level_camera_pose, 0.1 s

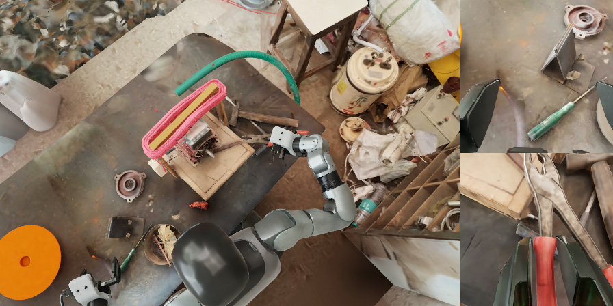R 124 921 266, -66 72 23, 31 -2 95, 19. L -366 867 -101, -27 59 76, 93 -3 36, 82. Camera 1008, -1 97 25, 100 1 0
R531730317434572523531498595019 L408717225473559576593497536082

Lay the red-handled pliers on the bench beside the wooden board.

R530731313433572519525498597000
